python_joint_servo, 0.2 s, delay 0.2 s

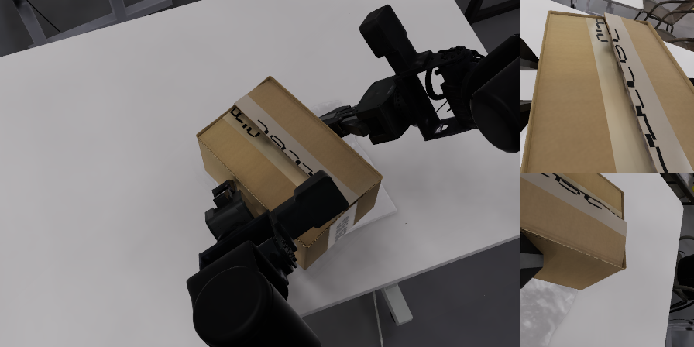R joints -43 -33 54 -60 -48 29 34, 550 -163 130, 34 66 -68, 66 -68 -32, 0. L joints -18 5 -55 -88 -42 61 -19, 481 -8 123, 70 -9 -71, -69 -35 -64, 31. Camera 144 62 926, 41 -13 -90, -30 -95 0
right.servo_j([-0.748, -0.585, 0.950, -1.043, -0.831, 0.506, 0.600])
right.gripper.move(0.000)
left.servo_j([-0.318, 0.090, -0.956, -1.537, -0.729, 1.061, -0.325])
left.gripper.move(0.031)

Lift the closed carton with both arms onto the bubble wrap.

right.servo_j([-0.781, -0.474, 0.985, -0.783, -0.766, 0.362, 0.724])
left.servo_j([-0.331, 0.015, -0.940, -1.373, -0.674, 0.961, -0.213])
left.gripper.move(0.030)
